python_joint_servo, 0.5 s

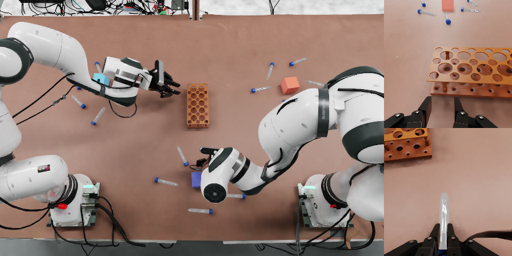R joints 49 28 33 -133 -72 132 148, 136 -59 18, 50 -6 -86, -12 -99 0, 13. L joints 14 46 -52 -121 -79 169 144, 475 100 60, 5 -78 -63, -100 -5 -2, 36. Camera -91 18 1045, 35 1 -94, 0 -100 -1
right.servo_j([0.856, 0.490, 0.584, -2.326, -1.253, 2.300, 2.580])
right.gripper.move(0.013)
left.servo_j([0.243, 0.809, -0.906, -2.114, -1.372, 2.947, 2.510])
left.gripper.move(0.036)

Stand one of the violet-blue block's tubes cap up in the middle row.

right.servo_j([0.848, 0.477, 0.588, -2.335, -1.239, 2.308, 2.572])
right.gripper.move(0.000)
left.servo_j([0.237, 0.802, -0.898, -2.114, -1.364, 2.943, 2.487])
